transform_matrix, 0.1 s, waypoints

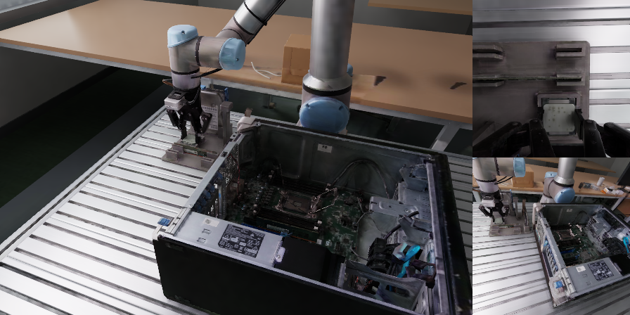R 167 -358 27, 0 0 -100, -2 -100 0, 43. Camera 960 83 604, -76 -28 -59, -35 94 1
matrix: 1.000 -0.022 0.004 0.167 -0.022 -1.000 0.003 -0.358 0.004 -0.003 -1.000 0.027; gripper: 0.043

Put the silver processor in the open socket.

matrix: 0.999 -0.036 0.004 0.167 -0.036 -0.999 0.003 -0.358 0.004 -0.003 -1.000 0.038; gripper: 0.002
